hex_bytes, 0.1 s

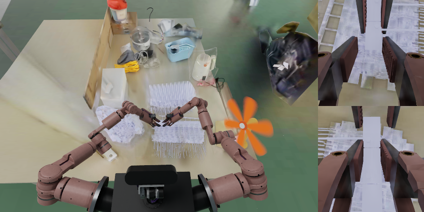R 36 1165 641, -59 81 -5, -8 1 100, 18. L -6 1156 641, 61 79 5, 9 -1 -100, 30. Camera 1267, 0 82 57, 100 0 0

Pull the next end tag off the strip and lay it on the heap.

7FB8047FB800800800E63809805802800800800E1E
